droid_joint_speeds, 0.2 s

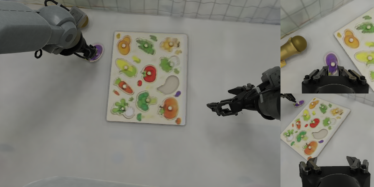R joints 26 16 -92 106 82 -29 -9, 429 -219 109, 25 45 -86, 64 -74 -20, 81. L joints -36 -68 120 -77 -123 20 -6, 557 165 41, 27 -15 -95, -50 -87 0, 24. Camera 105 -37 1086, 31 4 -95, 12 -99 0

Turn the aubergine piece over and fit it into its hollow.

[0.00, 0.00, 0.00, 0.00, 0.00, 0.00, 0.00, 0.10, 0.10, -0.06, -0.01, 0.15, -0.01, 0.02, 0.07, 0.73]
